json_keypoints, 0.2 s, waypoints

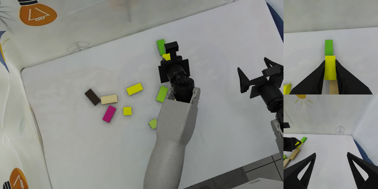R 442 -248 145, 93 -1 -37, 0 -100 1, 89. L 584 -20 36, 69 -7 -72, -11 -99 -1, 28. Camera 295 185 1251, 17 -6 -98, -35 -94 0
{"right": {"points": [330.2, -247.1, 189.7, 441.7, -193.3, 144.4, 441.4, -302.5, 145.7]}, "left": {"points": [501.4, -11.8, 121.9, 581.7, -43.5, 35.2, 587.0, 4.1, 35.9]}}

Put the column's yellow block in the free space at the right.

{"right": {"points": [330.3, -247.1, 189.8, 441.8, -193.4, 144.6, 441.5, -302.4, 145.8]}, "left": {"points": [504.9, -35.8, 149.2, 585.2, -61.6, 63.3, 589.1, -42.0, 63.5]}}
